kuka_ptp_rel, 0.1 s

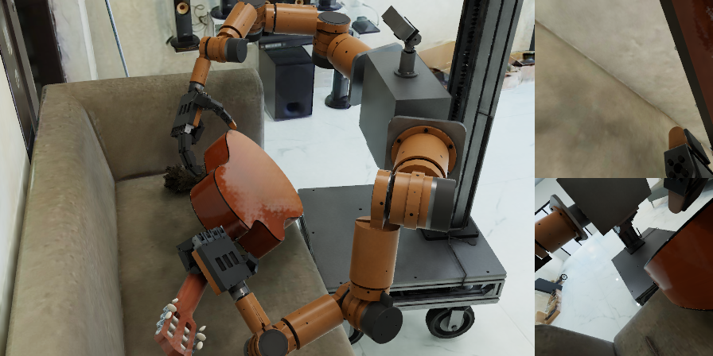R joints 5 64 163 67 109 -24 -144, 472 -78 315, -87 13 -48, -49 -12 86, 148, tips -95 -47 166, -180 -204 120, -157 -228 115, -37 -90 43, -19 -109 35. L joints -91 -78 -138 73 -141 -86 -51, 573 411 247, 60 -40 -69, 72 -11 69, 0, tips -80 56 160, -80 84 118, -48 85 105, -39 91 34, -18 109 35. Camera 501 1559 1279, -9 -82 -56, -99 11 0

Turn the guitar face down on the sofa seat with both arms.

R: PTP_REL {A1 2.70, A2 0.44, A3 -4.37, A4 -0.62, A5 3.71, A6 2.03, A7 -1.72}
R: GRIP(149.9)
L: PTP_REL {A1 0.84, A2 -0.25, A3 -0.35, A4 1.34, A5 0.98, A6 1.24, A7 -1.04}
